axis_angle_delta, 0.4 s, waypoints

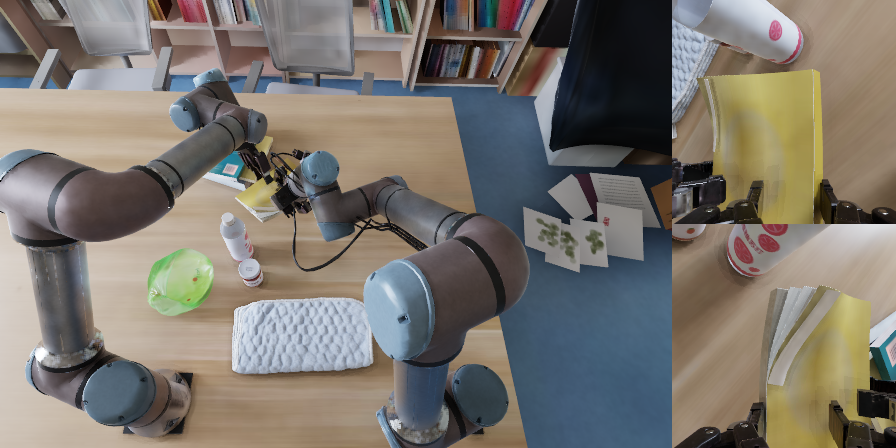R 527 72 132, 35 35 -87, 63 60 49, 56. L 592 141 127, -41 -40 -82, 59 57 -57, 47. Camera -88 -49 1037, 50 -2 -86, 0 -100 2

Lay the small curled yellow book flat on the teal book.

right position: 3.2 2.3 0.3; rotation: 0.05 -0.07 1.00 6.6; gripper: 5.5
left position: 2.1 2.3 0.1; rotation: -0.02 0.06 1.00 6.7; gripper: 4.6
